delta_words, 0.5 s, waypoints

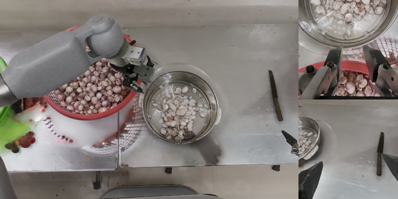R 453 829 191, -33 59 74, 92 3 39, 88. L -18 869 333, 33 94 -11, -36 2 -93, 30. Camera 1040, 0 95 32, 100 0 0

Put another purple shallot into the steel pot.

L left 161 up 19 away 43 tipaway 3 cw 2 tipleft 11 close 1
